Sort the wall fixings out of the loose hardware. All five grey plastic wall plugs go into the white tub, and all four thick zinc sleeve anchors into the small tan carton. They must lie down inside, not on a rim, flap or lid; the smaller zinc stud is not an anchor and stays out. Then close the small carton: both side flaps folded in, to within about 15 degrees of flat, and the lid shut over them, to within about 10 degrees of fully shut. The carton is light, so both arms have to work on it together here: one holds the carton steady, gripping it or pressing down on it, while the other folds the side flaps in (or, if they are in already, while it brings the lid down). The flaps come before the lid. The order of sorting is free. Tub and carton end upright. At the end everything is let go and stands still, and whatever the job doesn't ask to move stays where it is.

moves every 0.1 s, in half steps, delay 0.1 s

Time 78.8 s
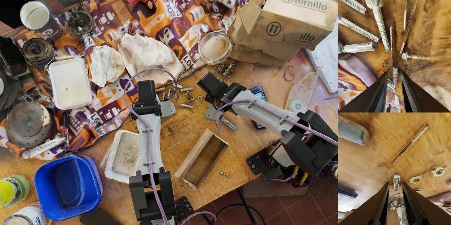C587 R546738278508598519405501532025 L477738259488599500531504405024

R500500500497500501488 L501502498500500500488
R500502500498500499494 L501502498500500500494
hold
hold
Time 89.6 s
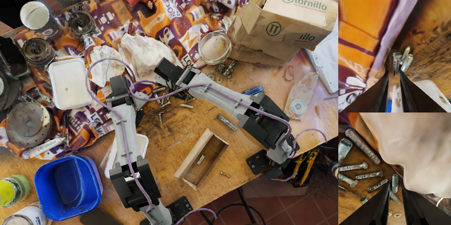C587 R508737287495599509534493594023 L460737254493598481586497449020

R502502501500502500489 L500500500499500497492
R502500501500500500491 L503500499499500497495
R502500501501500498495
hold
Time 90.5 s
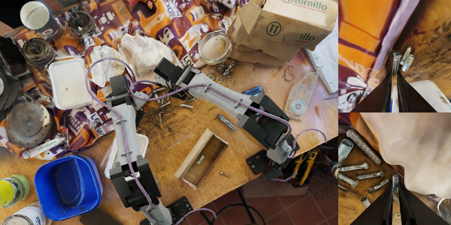C587 R508738287495599509535494593011 L460737254492598480586497449010

R502500501500500500490 L503500499501500498491
R502500501500500500490 L503500499501500498491
R503494503 L503482499
R504488506 L503466499
R503480508 L500430494
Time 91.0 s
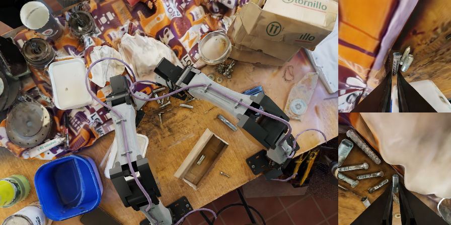C587 R508738287495599509535494593011 L460737254494598480586495450010

R502470510 L495396491506498502491
R501452507 L494368478514496504491
R496436505 L495348461520492504491
R496416490503488503490 L492362442523490503491
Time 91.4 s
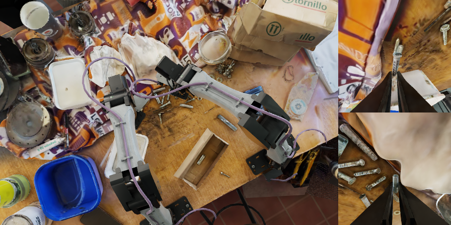C587 R510737287497600507536494593011 L462728251497598479586492450010

R502400475503478503490 L491394427519488501491
R513384443504458502490 L495444409517488501491
R521374418506442502490 L497474403517488501491
R536374378503422499490 L496506401522490500491
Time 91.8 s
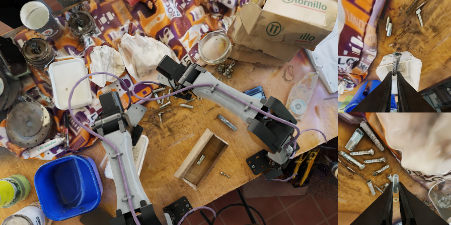C587 R512727284498600507527494596011 L463715238500599485589493456010

R548380355500410496490 L489524413529490503491
R559392343499402493490 L485546442529494508491
R567404335499400493490 L482556471528498510491
R571424330496402494490 L477552508525502513491
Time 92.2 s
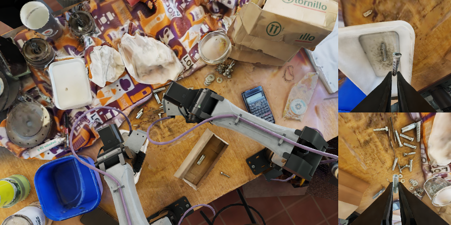C587 R518711262497600507485493599011 L465722219506599488592490462010

R572438333496406494490 L474546522523502512491
R566462352496418494490 L472528532522502514491
R562482368496428494490 L476522527517500511491
R552512396495442496490 L479510519513500510491
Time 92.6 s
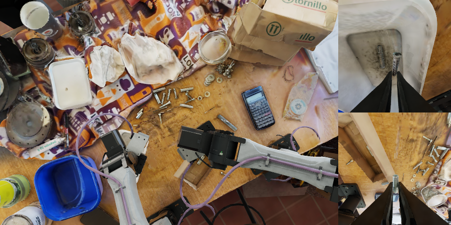C587 R528703236498600505442495581011 L465731218505600494592493461009

R544532415494452498490 L480500516511500509491
R529560436495464502490 L482496512509500510491
R512580446494472508490 L484494508507500509491
R496592464495482513490 L484494506505500509491
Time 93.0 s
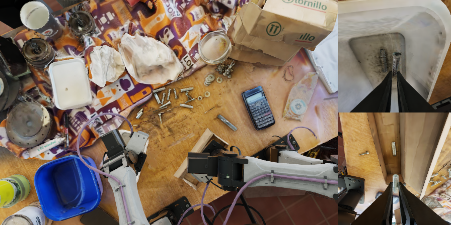C587 R537712224505600505424501565011 L464732220504600497592495461009

R480594474495488517490 L485494505505500509491
R468576482495492517490 L486494503505500509491
R465562485495492517490 L488494502504500506491
R464536487495494517490 L490492502504500506491
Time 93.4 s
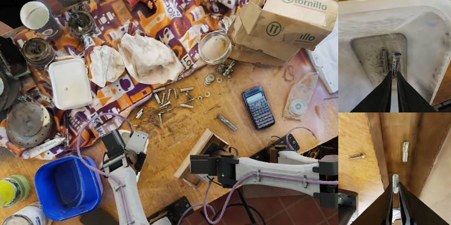C587 R540728221506600505421502562011 L464733220503600498592496461009

R470522488494494515490 L491490505
R478508486495494513490 L495492502
R484500487494494510490
R490496487495494507490
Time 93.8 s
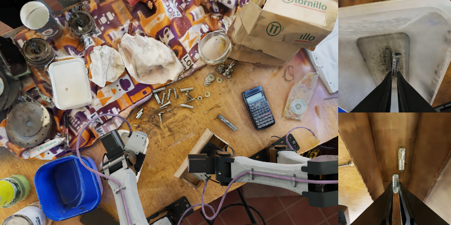C587 R537733221502600505421499562011 L462732220500600499592499461009

R492494488495494507490
R493494486494494504490
R495494487494494504490
R495494487494496504490
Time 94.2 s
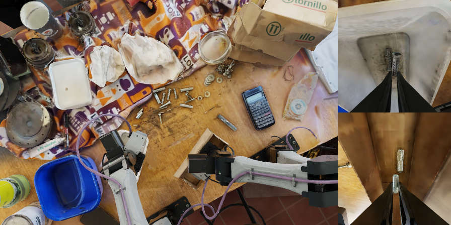C587 R536733221501600505421498561011 L462731220500600499592500461009

R496494490496496505490
R496494494
R497494497
hold
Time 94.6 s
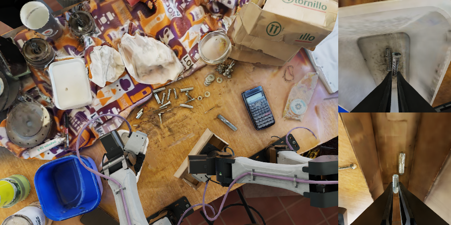C587 R536732220499600503420498559011 L462731220500600499592500461009

hold
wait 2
R502500501500500500514 L502500501498500499516
R502500501500500500507 L502500501498500499516
R500498500500500500505 L502496501500500500513
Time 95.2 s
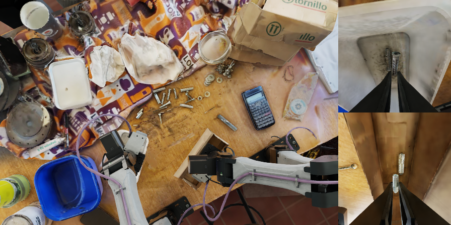C587 R536732220499600502420498559016 L462731220500600499592499461017

R499494502 L499494502
R504476506500506500500 L500478511499502502500
R509458510501510498500 L502464522499506502500
R521428522503524499500 L501440544498510506500
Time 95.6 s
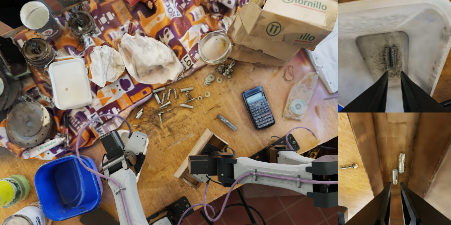C587 R536731220498600502420497559018 L462730220501600498592499461024

R530408532503536499500 L505424561495514507500
R555398555503560499500 L511428578490520509500
R578402572503578497500 L517446585484520506500
R603416586504594495505 L518478581478520506500
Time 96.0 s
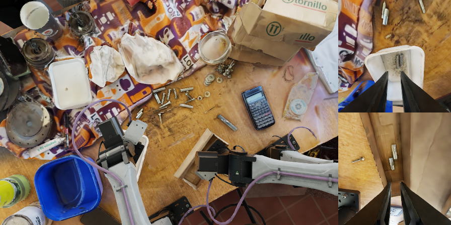C587 R539717225493600503432493573018 L462717233495600502588505453024

R614426591503604493505 L517498579477520508500
R617442594502608494506 L512522564476520510500
R615450593502610496500 L509540551478520510500
R608468589502604501500 L506564537478522510500
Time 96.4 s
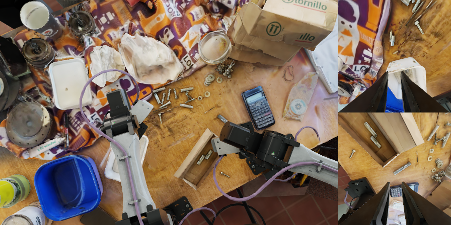C587 R555706240493600507480492598024 L464715248492600496582504443024

R599480585503598503500 L504578532480526511500
R582500573502584505500 L503576525485522511500
R568518565502572505500 L501568524492516510500
R550532547500554504500 L498548521499510508500
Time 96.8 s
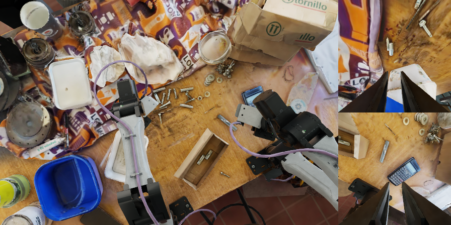C587 R572703254496599511534491594025 L465726251488598487575500434024

R533538540500540504500 L498540516500506504500
R517530533502528505500 L501532509
R509522530502520505500 L504530502495504502500
R503510523505514504500 L503530497495504502500
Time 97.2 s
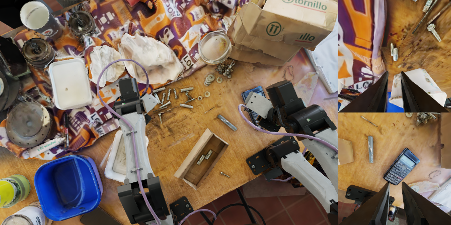C587 R578709258497599511552492585025 L465728254486598489574503433024

R499506517503510503500 L503528497493504501500
R500504511501506503500 L503528497493504501500
R501504509499506502500 L505524498493502501500
R501502507500506500500 L504520500
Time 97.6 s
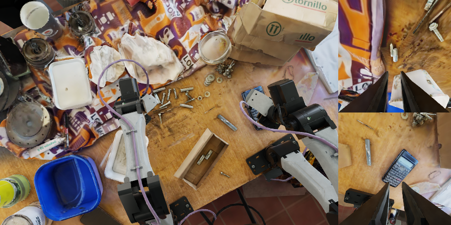C587 R578709260496599513555492583025 L465730254485598488574503432024

R501502507 L504510502
R502502505
R502502505
hold
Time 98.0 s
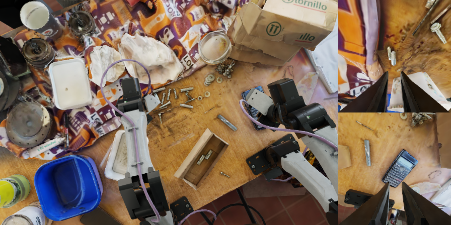C587 R578710260496599512556492583025 L465732254485598486573502431024

hold
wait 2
L499508502501506498500
L499518502499512497500
L501524503499512497500
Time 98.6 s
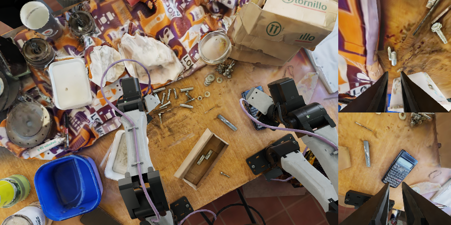C587 R578710260495599513557492582025 L465732254484598487572502431024

L503530499498508499500
L503528497
L505524498
L505520498
